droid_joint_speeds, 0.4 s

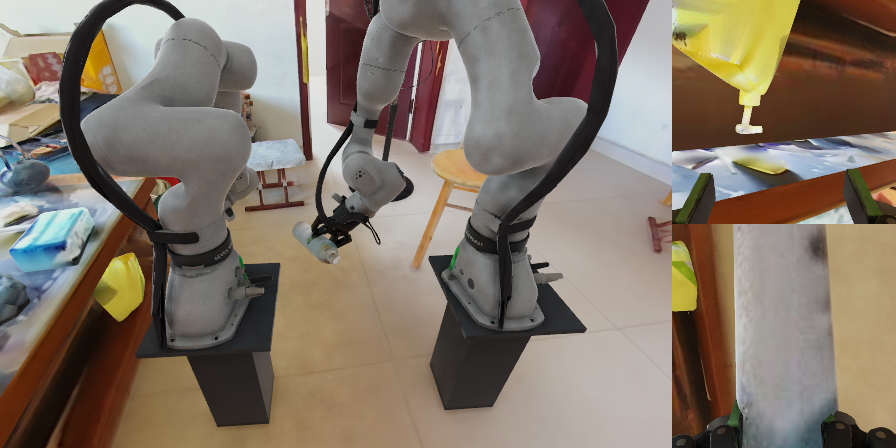R joints 26 41 14 -135 131 145 -96, 279 77 220, 1 71 -71, 6 -70 -71, 48. L joints 0 63 7 -103 49 100 10, 358 554 234, -62 74 -25, -74 -66 -13, 91. Camera -524 66 847, 82 -5 -57, -6 -100 0

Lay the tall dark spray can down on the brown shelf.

[0.29, 0.05, -0.11, 0.17, 0.08, 0.08, -0.53, 0.91, 0.02, -0.10, -0.08, 0.17, -0.54, -0.19, -0.26, 0.00]
